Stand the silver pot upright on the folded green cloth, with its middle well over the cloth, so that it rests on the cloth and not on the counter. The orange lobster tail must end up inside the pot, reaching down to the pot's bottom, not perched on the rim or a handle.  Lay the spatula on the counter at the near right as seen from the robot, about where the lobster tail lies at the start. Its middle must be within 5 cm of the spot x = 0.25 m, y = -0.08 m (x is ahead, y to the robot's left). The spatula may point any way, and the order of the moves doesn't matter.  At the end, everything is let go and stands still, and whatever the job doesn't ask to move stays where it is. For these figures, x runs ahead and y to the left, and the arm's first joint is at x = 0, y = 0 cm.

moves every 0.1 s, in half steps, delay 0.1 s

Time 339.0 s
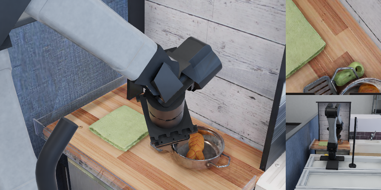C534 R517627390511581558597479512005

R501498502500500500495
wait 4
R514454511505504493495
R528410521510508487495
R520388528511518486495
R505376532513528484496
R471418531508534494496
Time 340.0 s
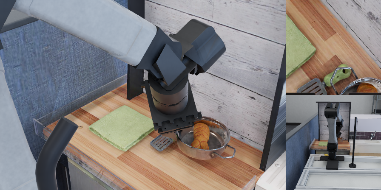C534 R519619391516580558597477505004

R443464528501538502496
R444494517498536507496
R441506520498540504496
R442510527498544501496
R452504524500540500496
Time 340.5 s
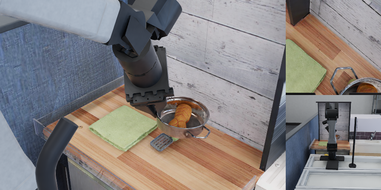C534 R508614399524581553597478489004

R463488530504540499496
R470474540509542495496
R470462555512542493496
R461462566513540494496
R455470562512538496496
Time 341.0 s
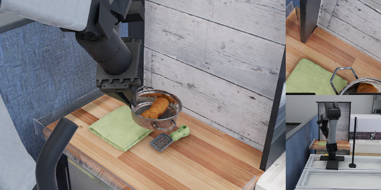C534 R497612408535581548593478470004

R459484544507532499496
R458500540504524499496
R457506543506518498496
R468502534506510498496
R481514515504508499496
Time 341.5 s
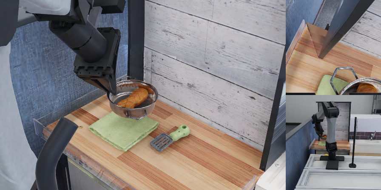C534 R486614417541581542588478457004

R494520505503506497496
R496530498
R494538487496500498496
R491540479493498498496
R490534482493498498496
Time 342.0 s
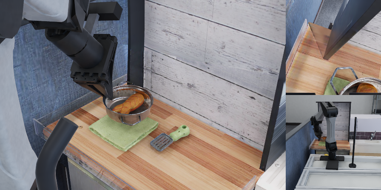C534 R485618418543580542586478454004

R491526486
R492524491
R494524492
R494526492
R494526489
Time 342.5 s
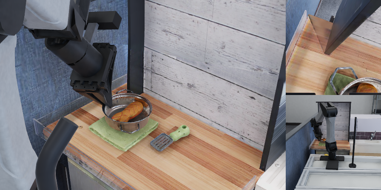C534 R485622417543580541586477454004

R494520489
R494514489
R494510492
R494508492
R494508492
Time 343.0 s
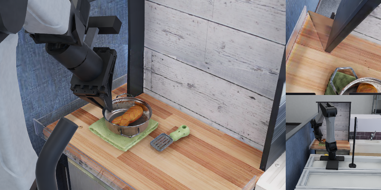C534 R485624417543581540586477454004

R494508492
R495506494
R498504494
R496502495
R497502497
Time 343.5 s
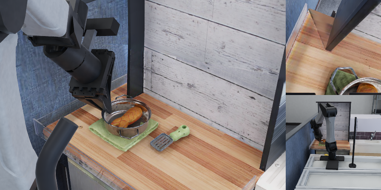C534 R484625417544580540586476454004

R497500497
hold
R497500497500498503522
R499500498500498503522
R497498500501498502518
R498494504
R500494503
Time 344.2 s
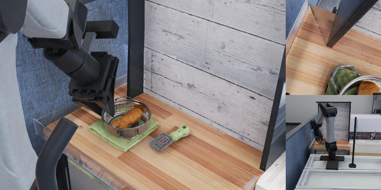C534 R484626416543581540586476455026

R501494504
R501494504
R501494504
R502464522509500498500
R503434539516500497500
R500422538516502497500
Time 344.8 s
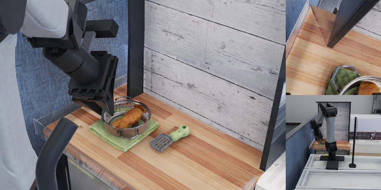C534 R484625416543581540586476455026

R498418535514502499500
R504426515514508501500
R513432503514516504500
R526462481512526506500
R536488465512532508500
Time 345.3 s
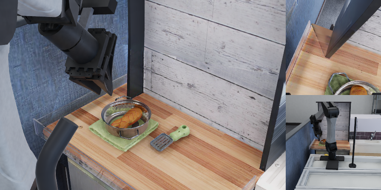C534 R484613417543579544586479453026

R545512451506534508500
R553526439506538511500
R555524445510540512500
R543512465513532510500
R535508474513528510500
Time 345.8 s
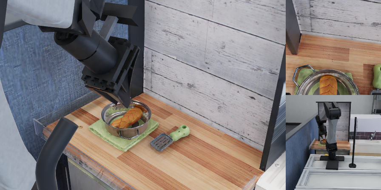C534 R493614407549579538574486435026

R529510476512526508500
R531512472510526510500
R529510476509522508500
R518506488508516506500
R514508491507514505500
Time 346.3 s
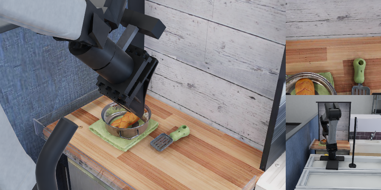C534 R500615402551578536565493424026

R512510490505512506500
R514512486504514505500
R516512487504514505500
R514510489504512505500
R516510487504514505500
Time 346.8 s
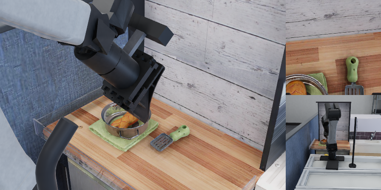C534 R502617400551579534561495421026

R511508491504512505500
R506506495504508505500
R504504499503506503500
R504504499503506503500
R504504499503506503500
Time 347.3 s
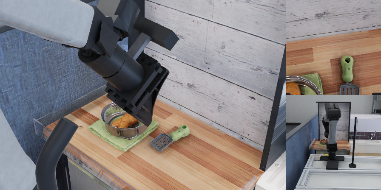C534 R503617399551579533558497419026

R504504499503506503500
R504504499
R502504499
R500504500
R500504500
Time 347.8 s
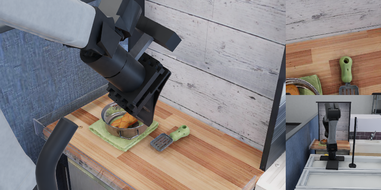C534 R503617399551579533556498417026

R499504498
R499504498
R500504500
hold
hold
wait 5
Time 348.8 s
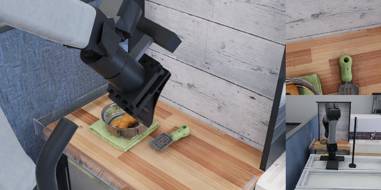C534 R503618398551580533556498417026

hold
R525490515503498497520
R550482529506498495520
R566472539508496494509
R576472546508492491500
R583480546506490492500
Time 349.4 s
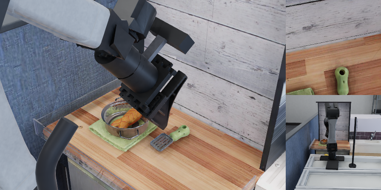C534 R510618401552579533554500416046

R569492534502490496500
R541514516497490500500
R519522510497490500500
R509528505497492500500
R503530497496494501500
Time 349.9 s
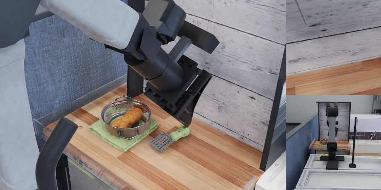C534 R521621405552578535556500417046

R500532490494496502500
R497532487493496503500
R500522490494496502500
R499518493
R500518497
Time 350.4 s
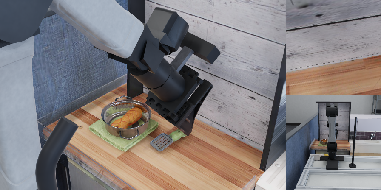C534 R521626405551579534557499418046

R499522496
R498524494
R497522493
R498514494
R499508496
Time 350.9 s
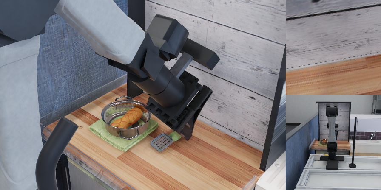C534 R521629405551579534557499418046

R499504496
R500504497
R500504497
R500504497
R500504497
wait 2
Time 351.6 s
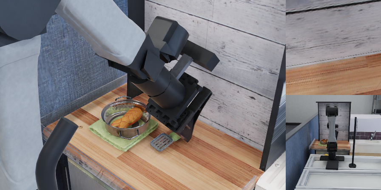C534 R521630404550579534558498418046

R499500498500500500460
R499500498500500500460
R500500500500500500470
R500500500500500500483
R500498500500500500483
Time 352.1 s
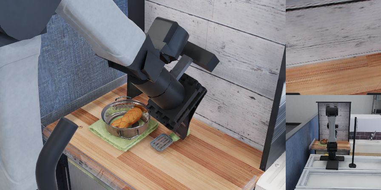C534 R521630404550580534558498419018

R500500500500500500483
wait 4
R511454514506500495490
R523410528512500490490
R513412500509500492490
R505420475509500492490
R501442473506500495490
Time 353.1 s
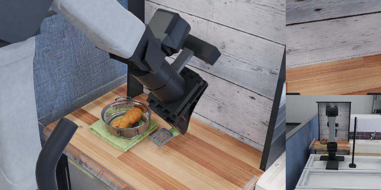C534 R521625403550580534558498419018

R498468453
R493484434
R492486424
R495480427
R495480427502494496490
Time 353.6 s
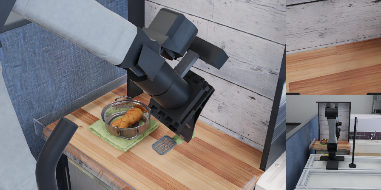C534 R522621390551579533556499417018

R492486427502494496490
R493490428502492496490
R491494435500492497490
R493496447500492497490
R492506468502490499490
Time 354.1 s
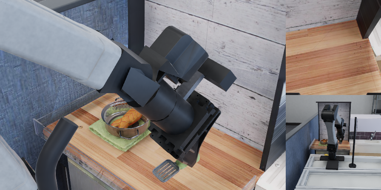C534 R521621374552579533555498416018

R492516481502492499490
R491520489500492500490
R497514493
R499510496
R499508496
